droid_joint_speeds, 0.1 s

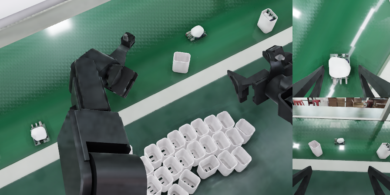R joints 4 6 -1 -106 -4 1 32, 441 -231 109, 93 1 -36, 2 -100 2, 100. L joints 56 1 -34 20 12 -45 -45, 603 34 16, 18 -32 -93, -87 -49 0, 61. Camera 121 226 915, 40 -23 -89, -49 -87 0

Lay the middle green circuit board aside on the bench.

[-0.16, -0.10, 0.07, 0.04, 0.11, -0.10, 0.38, 0.01, 0.00, 0.01, -0.01, -0.03, 0.00, 0.01, 0.00, 0.40]
